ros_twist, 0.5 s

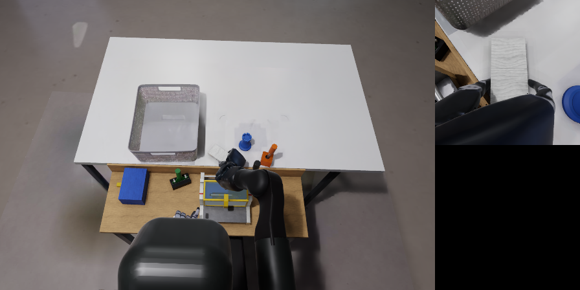R 574 -92 18, 40 47 -79, 79 -61 4, 53, tips -18 87 169, -19 155 180, -22 93 113, -40 97 114, -58 100 109. L 320 14 81, 88 -37 -30, 15 -38 91, 27, tips -11 109 156, -12 161 164, 3 107 105, 22 112 108, 41 115 108. Camera 29 -47 1141, 48 -1 -88, 2 -100 2

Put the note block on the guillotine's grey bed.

right_twist: {linear: {x: -0.001, y: -0.001, z: 0.000}, angular: {x: 0.00, y: 0.00, z: 0.00}}
right_gripper: {position: 0.004}
right_thumb: {thumb_x: 0.000, thumb_y: 0.000, thumb_z: 0.000}
right_index: {index_x: 0.000, index_y: 0.000, index_z: 0.000}
right_middle: {middle_x: 0.000, middle_y: 0.000, middle_z: 0.000}
right_ring: {ring_x: 0.000, ring_y: 0.000, ring_z: 0.000}
right_little: {little_x: 0.000, little_y: 0.000, little_z: 0.000}
left_twist: {linear: {x: 0.000, y: 0.000, z: 0.000}, angular: {x: 0.00, y: 0.00, z: 0.00}}
left_gripper: {position: 0.031}
left_thumb: {thumb_x: 0.000, thumb_y: 0.000, thumb_z: 0.000}
left_index: {index_x: 0.000, index_y: 0.000, index_z: 0.000}
left_middle: {middle_x: 0.000, middle_y: 0.000, middle_z: 0.000}
left_ring: {ring_x: 0.000, ring_y: 0.000, ring_z: 0.000}
left_little: {little_x: 0.000, little_y: 0.000, little_z: 0.000}
